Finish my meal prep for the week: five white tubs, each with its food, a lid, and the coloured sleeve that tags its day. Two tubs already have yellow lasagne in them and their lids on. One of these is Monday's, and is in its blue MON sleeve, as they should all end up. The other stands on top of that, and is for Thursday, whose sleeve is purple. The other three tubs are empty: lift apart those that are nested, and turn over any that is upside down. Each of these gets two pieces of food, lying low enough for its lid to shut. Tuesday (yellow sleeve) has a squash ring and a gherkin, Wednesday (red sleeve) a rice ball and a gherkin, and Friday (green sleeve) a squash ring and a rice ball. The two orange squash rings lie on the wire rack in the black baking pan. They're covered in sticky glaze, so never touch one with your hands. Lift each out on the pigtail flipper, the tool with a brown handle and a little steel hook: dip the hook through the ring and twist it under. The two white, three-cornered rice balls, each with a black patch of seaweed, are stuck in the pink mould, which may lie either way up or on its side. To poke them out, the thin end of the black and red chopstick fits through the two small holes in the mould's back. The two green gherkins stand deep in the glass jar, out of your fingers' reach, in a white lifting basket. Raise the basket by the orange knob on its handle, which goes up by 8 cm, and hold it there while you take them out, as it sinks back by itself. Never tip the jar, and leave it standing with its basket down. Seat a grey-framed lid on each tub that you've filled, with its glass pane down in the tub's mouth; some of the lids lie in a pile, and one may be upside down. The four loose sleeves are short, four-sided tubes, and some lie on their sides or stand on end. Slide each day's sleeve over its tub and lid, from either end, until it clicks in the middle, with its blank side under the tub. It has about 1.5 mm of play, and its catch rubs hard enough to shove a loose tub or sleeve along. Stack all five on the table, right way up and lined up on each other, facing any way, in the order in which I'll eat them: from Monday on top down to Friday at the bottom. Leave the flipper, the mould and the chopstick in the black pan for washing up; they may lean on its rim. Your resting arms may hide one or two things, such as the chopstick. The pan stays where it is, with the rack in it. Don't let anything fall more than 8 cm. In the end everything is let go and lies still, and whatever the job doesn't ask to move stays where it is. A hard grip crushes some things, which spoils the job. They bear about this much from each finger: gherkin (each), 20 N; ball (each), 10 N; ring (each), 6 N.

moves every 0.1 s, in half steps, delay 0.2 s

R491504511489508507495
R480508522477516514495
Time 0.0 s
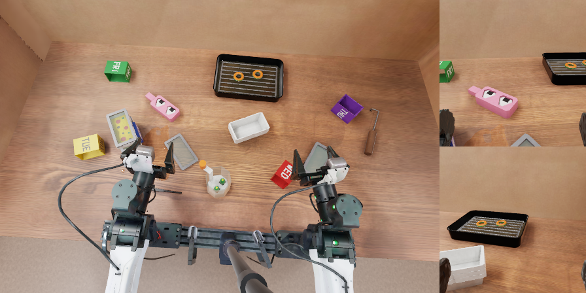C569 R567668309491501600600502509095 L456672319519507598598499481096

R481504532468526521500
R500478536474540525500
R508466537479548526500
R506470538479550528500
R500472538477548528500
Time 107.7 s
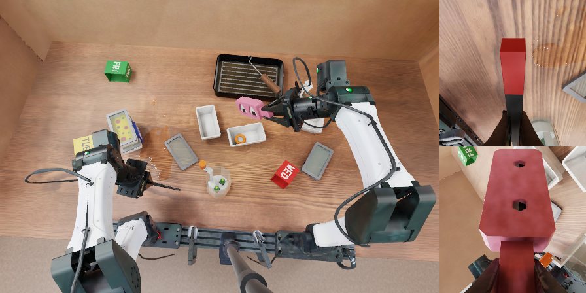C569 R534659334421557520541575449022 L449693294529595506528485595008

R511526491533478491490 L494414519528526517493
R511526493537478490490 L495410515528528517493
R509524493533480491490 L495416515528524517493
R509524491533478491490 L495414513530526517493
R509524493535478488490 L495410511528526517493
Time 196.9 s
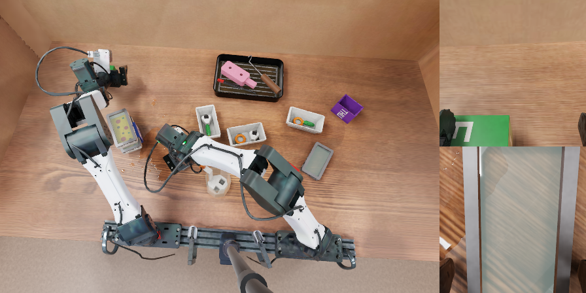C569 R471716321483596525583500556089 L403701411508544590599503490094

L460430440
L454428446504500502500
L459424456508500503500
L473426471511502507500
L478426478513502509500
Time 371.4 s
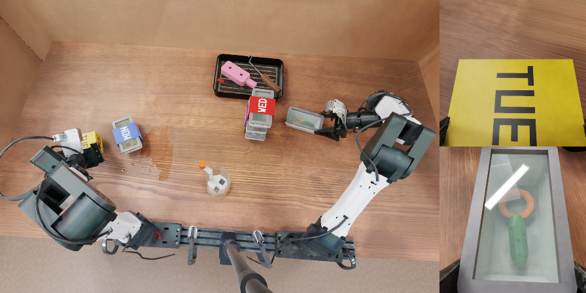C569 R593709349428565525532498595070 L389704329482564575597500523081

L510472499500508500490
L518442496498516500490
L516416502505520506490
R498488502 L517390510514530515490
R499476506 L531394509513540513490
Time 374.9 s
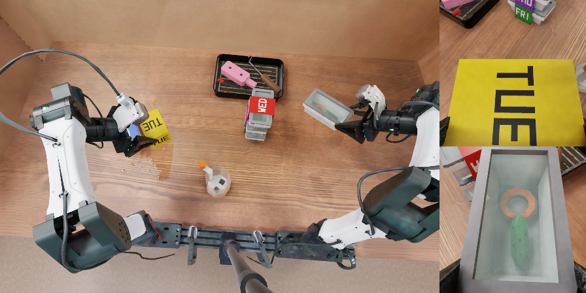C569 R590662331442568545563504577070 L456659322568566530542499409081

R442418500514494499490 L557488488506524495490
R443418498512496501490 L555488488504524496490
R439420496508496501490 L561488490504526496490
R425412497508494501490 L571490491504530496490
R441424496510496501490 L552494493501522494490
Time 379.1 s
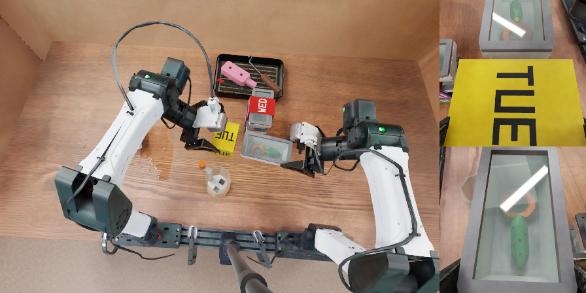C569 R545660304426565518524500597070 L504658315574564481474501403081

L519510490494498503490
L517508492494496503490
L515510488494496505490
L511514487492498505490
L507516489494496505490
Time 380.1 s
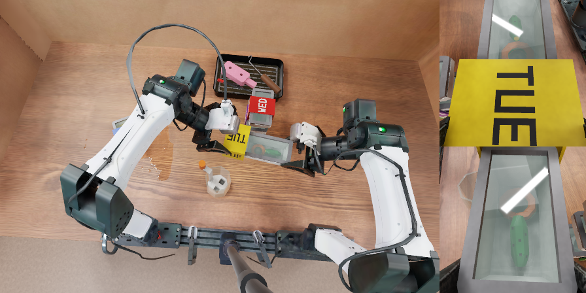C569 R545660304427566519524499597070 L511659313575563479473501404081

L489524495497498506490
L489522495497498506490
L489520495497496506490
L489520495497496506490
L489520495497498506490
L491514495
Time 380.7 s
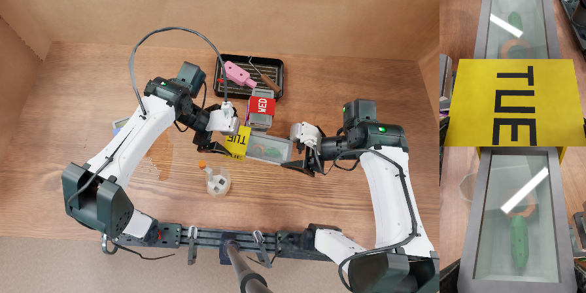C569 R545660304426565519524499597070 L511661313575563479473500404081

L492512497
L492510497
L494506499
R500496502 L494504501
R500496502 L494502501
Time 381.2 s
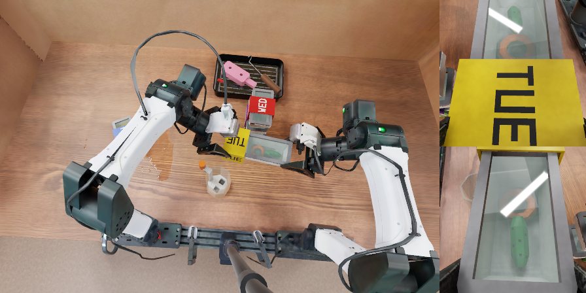C569 R545660303427566518524500597070 L511662312574563478473498404081

R500496502 L496502500
R500498502
hold
hold
hold
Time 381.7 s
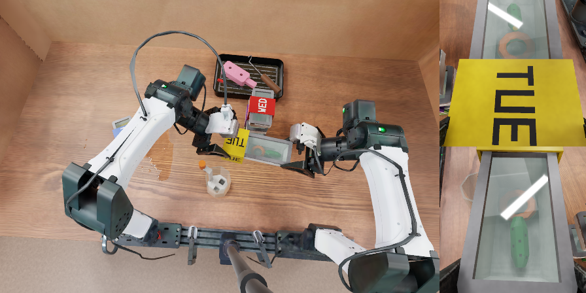C569 R545660303427566518524500597070 L511662312574564479473499404081

L504502500
L508502497
R500498502 L514500497500500498490
R500500504502500502490 L518496496500500496490
L518494496
R500500502503500506490 L520490494499504494490
R498502502503498506490 L523486492499504492490
R498502502503498506490 L523486492499504490490
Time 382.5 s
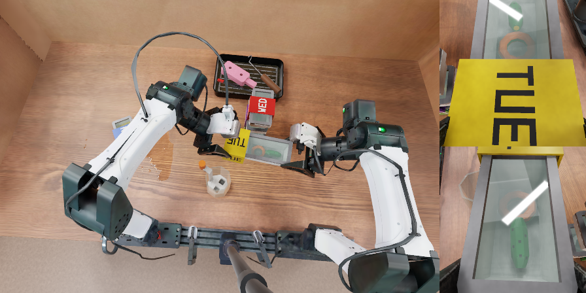C569 R545661303427566518524500597070 L511663313573565480474500404081

R498502500501498506490 L519486492497504492490
R498504500 L515488492495504492490
R496504498 L513488493495504492490
R496504498 L513488493495504492490
R496504498 L513488493495504492490
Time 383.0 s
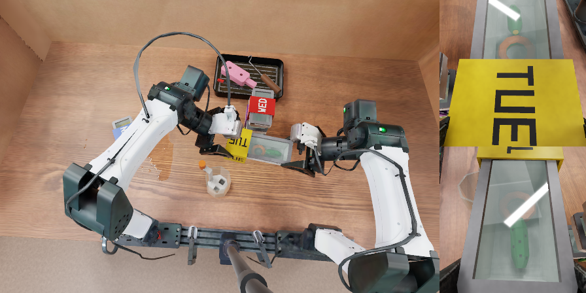C569 R545660304426565519523498597070 L513663313574564480473501404081

L513488493497502492490
L512490497497502494490
R502504502 L508492499
R502504502 L504494502
R504506502 L504496502
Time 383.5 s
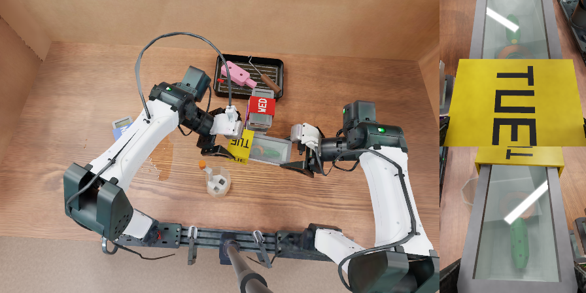C569 R544660304424562518522499597070 L514662311575562478472500404081

R504506500 L502496502
R504506500 L502496502
R504506500 L502496502
R504506500 L502496502
R504504500 L502496502
R504504500 L502496502
R504504502 L502498502
R504504502
R504504500
R504504500
R504504502 L510498499502502496490
R502506502500500500490 L520498496501502494490
R502506502 L523498494499502494490
R500506498500498502490 L523498488495502494490
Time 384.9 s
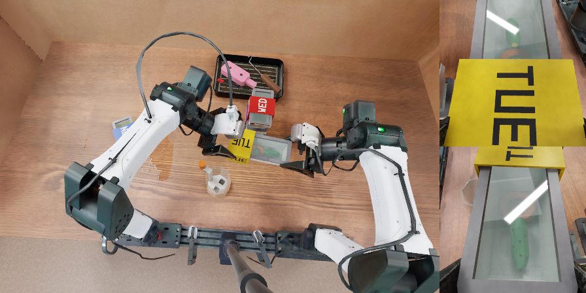C569 R544660304424562519523499597070 L515662312575562478471502404081

R498506496 L523498486495502494490
R498506496 L524498483495502494490
R495506494 L526498479493504495490
R493504495 L526498477493504495490
R495504494 L526498479493504495490
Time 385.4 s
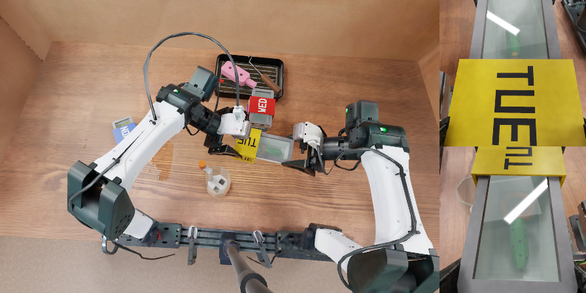C569 R546660305424562520524498597070 L520662312576562479472503404081

R495502494 L526496479493502495490
R496500496 L526496479493502495490
R496500496 L524496481495502494490
R496498496 L524496481496502496490
R496498496 L524496481
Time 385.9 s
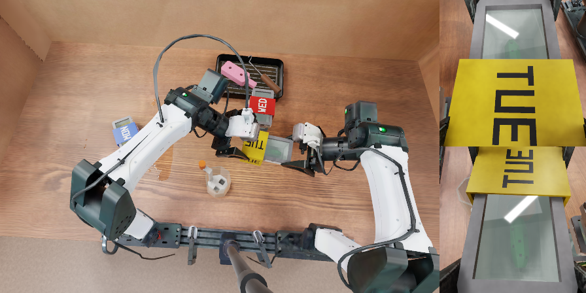C569 R545661305424562520523498597070 L524662310576562479471502404081

R496496496 L524496483496500498490
R498496498500500498490 L522496484
R498494498 L521494486
R498492498 L519494488498500498490
R498492498500502498490 L521494488
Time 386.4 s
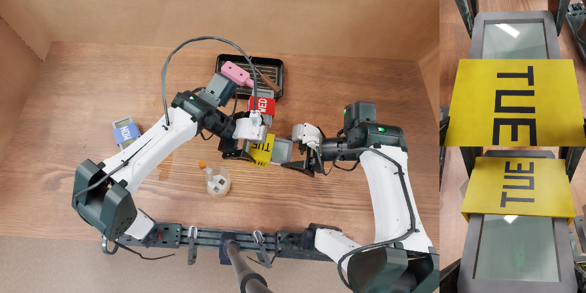C569 R545661304424562519523499597070 L528662309575563479472501404081

R498492500 L519494488498500500490
R500490500502502496490 L515492492
R502490502 L510492495500498500490
R502488504 L508490497
R502488504 L506490499
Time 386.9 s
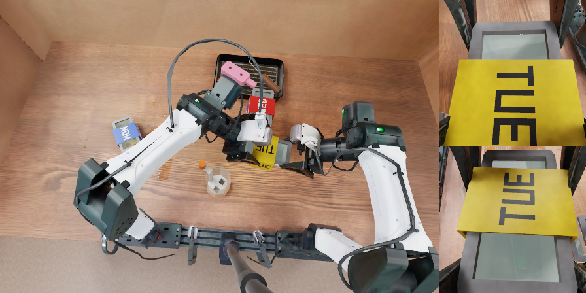C569 R544662303424563517523501597070 L530663307574563478472499404081

R502488504 L504490500
R502490504 L502490502
R502492504 L502492502
R500494502 L500494500
hold
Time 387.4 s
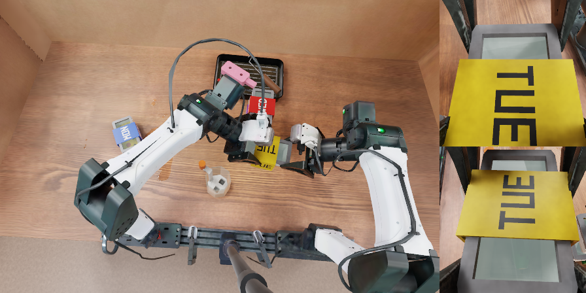C569 R545661303425564518523500597070 L531662307575563478472500404081

hold
hold
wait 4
L498498500500500500515
L498500500500500500515
L498500500500500500513
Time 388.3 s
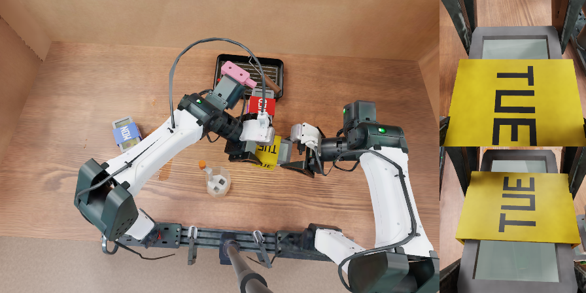C569 R545660304425564519523499597070 L531662307575563479473500404081

hold
R498496500 L498506500
R498496500 L498506500
R498496500 L488498503
R498496500 L479492506
R498496500 L471478511
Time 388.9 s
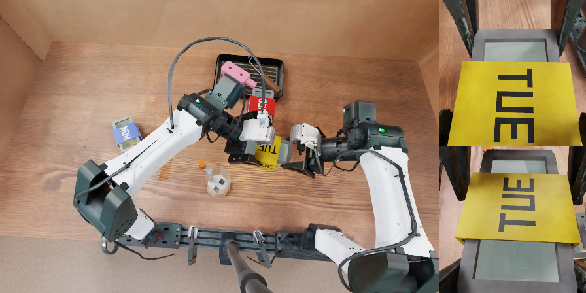C569 R545661304426565519523499597070 L531661307575563478473499404094

L466466518
L462460518508502495500
L461462516508502495500
L453454515508494495500
L443448518508486495500
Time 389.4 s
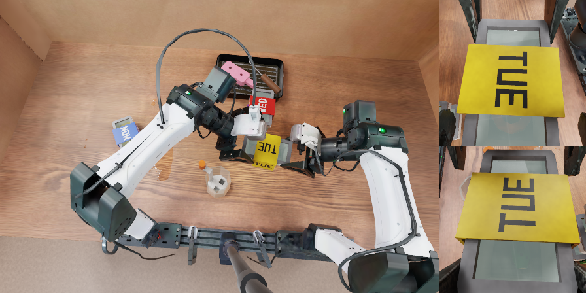C569 R545660304425564519523499597070 L524656308574564478475496403094

L453454515508486495500
R500476504500516500490 L451456511506476495500
R501450506500532500490 L442464508502468498500
R501430510498546500490 L426476507498458500500
R501428508494554501490 L416498506494452503500
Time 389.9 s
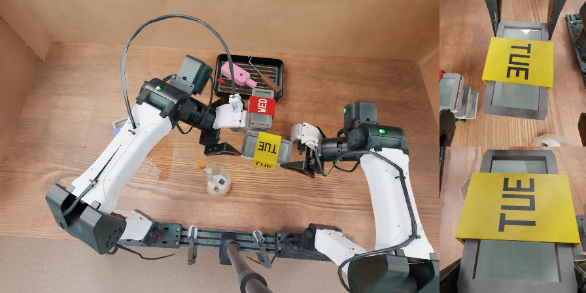C569 R545657304426563524528497596070 L513644311579561492487503401094

R500438516486558503490 L413522511490450505500
R503446526484562504490 L413534515488448505500
R501456546482566504490 L417550516488448505500
R502466560484568502490 L419562516488448505500
R503482572484572502490 L429580515488448505500
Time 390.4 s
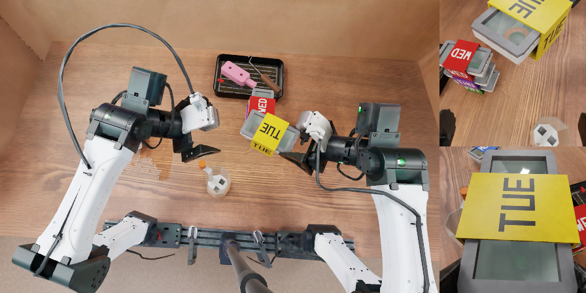C569 R541641306434560546553494584070 L496640310580558518518505402094

R506494582486574499490 L437594514488448505500
R509504592488578499490 L443604514486448503500
R512510597490578499490 L443606514484446504500
R514510597494580499490 L437596516482444504500
R516508597498580498490 L430582519480440504500
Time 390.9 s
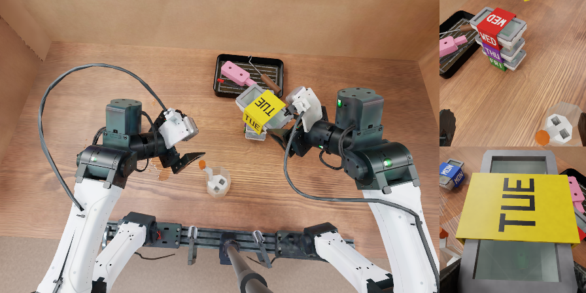C569 R536637318450562560577500564070 L485652311572555542547506412094

R518510595502580496490 L426572523482438504500
R520514595506580495490 L424570526484438504500
R526530580508580495490 L422572524484440504500
R531542565508582495490 L420572524484438504500
R537554547508582495490 L420572522484438504500
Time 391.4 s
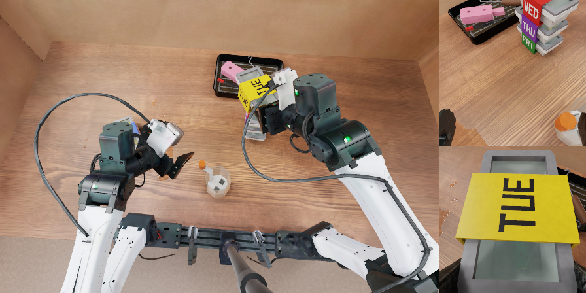C569 R531642332472565571594503534070 L473661314555557562573503432094

R540574534505580493490 L418570520484438504500
R545578526503570492490 L416572521484438504500
R544570520505560491490 L415570519486438503500
R542554516509546491490 L413570517486438503500
R537548512509534489490 L413570515486436501500
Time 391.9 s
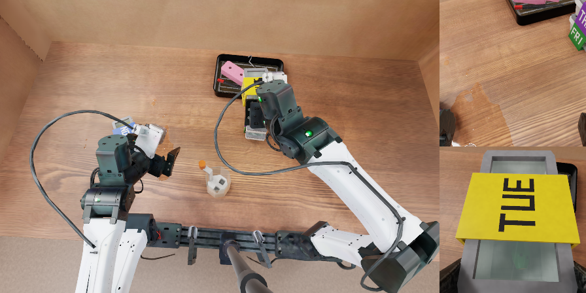C569 R530653337496566575600504502070 L461668317532558575592501460094

R537550510509528487490 L413570513488436501500
R533552509507524485490 L413570511488436501500
R533540505505520485490 L430558505488450503500
R531534505505520485490 L434554503486454503500
R529530507507518485490 L436554502488456503500
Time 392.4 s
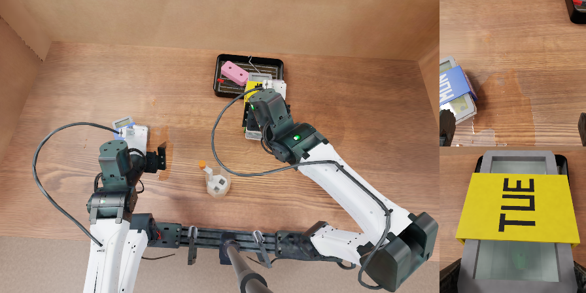C569 R531660338500565576600505495070 L449675320508559580600498492094

R531532507507518485490 L438560502486456503500
R531530505505518485490 L451556497486466503500
R531526505505518485490 L455552496486468503500
R531522505507518485490 L457548496488472505500
R531522505507518485490 L457550496488472505500
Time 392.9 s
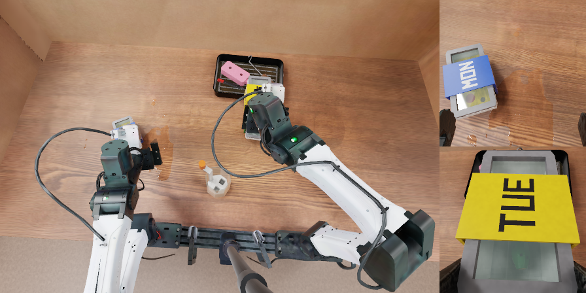C569 R531662338500565576600506495070 L442678321494560580600497509094

R531524505505518485490 L459550494486474505500
R531520505505518485490 L461548492486474505500
R531520505507518485490 L461548492488474505500
R531522505507518485490 L461546492488474505500
R531522505505518485490 L467544491488480503500
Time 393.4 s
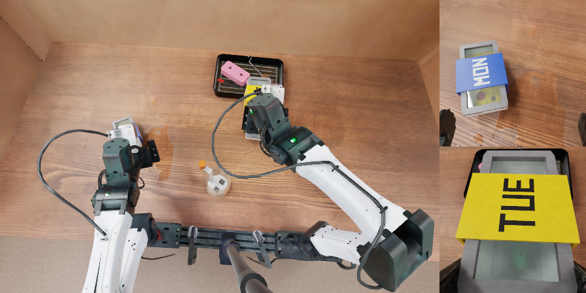C569 R531663338500564576600506495070 L438680322486560579598497519094

R531518505505518485490 L473542491488484503500
R531516505507518485490 L477538488488486505500
R531516505507518485490 L481538488488488505500
R531516505505518485490 L481538488488490505500
R529514505505518485490 L481538490488490505500
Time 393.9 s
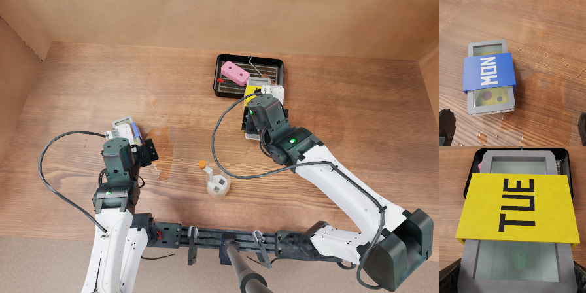C569 R532664338501564577600505495070 L437681323483560578597497524094

R525506506505516487490 L485530491490492505500
R522504504505512489490 L487514495494494503500
R518502502503510494490 L494504497
R512502501502506496490
R506500501
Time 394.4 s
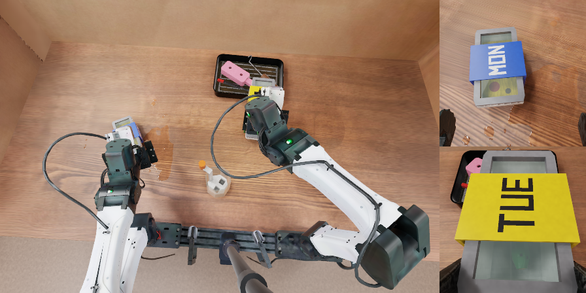C569 R534666339509563578599500489070 L434686321478564574596500528094

hold
hold
hold
hold
R500498500500500500522 L483522508500488500500
R500498500500500500522 L467542515500476500500
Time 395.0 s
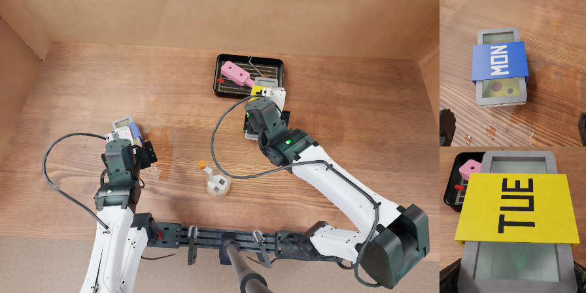C569 R535666339511562578599499487070 L434686321478564574596500529094

R500498500500500500518 L469540509496478500500
R496490496 L480526498496484500500
R493480495 L488502499502492500500
R493464489 L492496501504496502500
R489448487 L494496501
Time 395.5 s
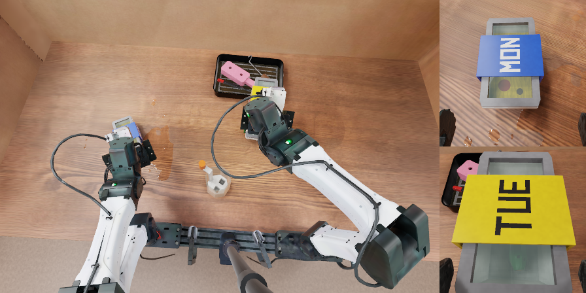C569 R536666338512563577599497486091 L431692323471566570593501537094

R487444489505498506500 L496496500
R489444489507498507500 L498496500
R491446491507498507500
R491450491507498507500
R491454491507498505500
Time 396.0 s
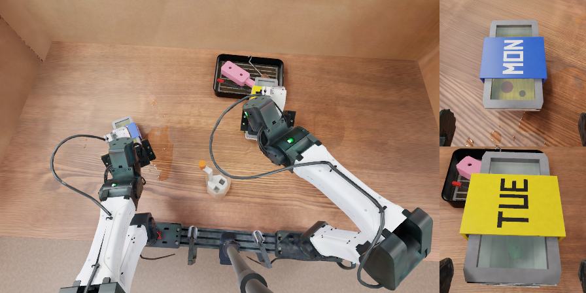C569 R535662336513564576599496486091 L430692323470565570592501538094

R491456491507498505500
R493456491507498505500
R493456491507498507500
R493460493507498507500
R493466495505498506500
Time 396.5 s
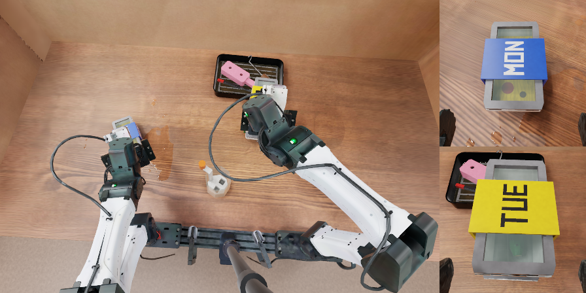C569 R535658335513564576599496487091 L430692323470565570592501538094

R494470497505498506500
R494472497505498506500
R494474497505498506500
R494474497505498506500
R496478498504498504500
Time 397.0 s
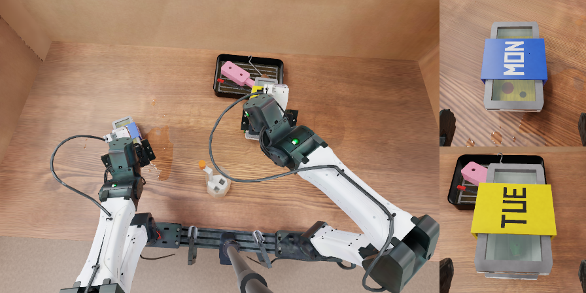C569 R535657334512563576599497487091 L430692323470565570592501538094

R498486498
R498496498
hold
hold
hold
